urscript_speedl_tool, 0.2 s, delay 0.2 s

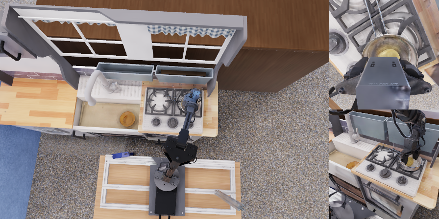R 121 986 244, 0 100 -3, 55 3 83, 52. Camera 1045, 0 98 22, 100 0 0

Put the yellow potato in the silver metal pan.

speedl(in_tool([-0.006, -0.021, -0.059, 0.00, 0.00, 0.00]), a=5)
rq_move(0)
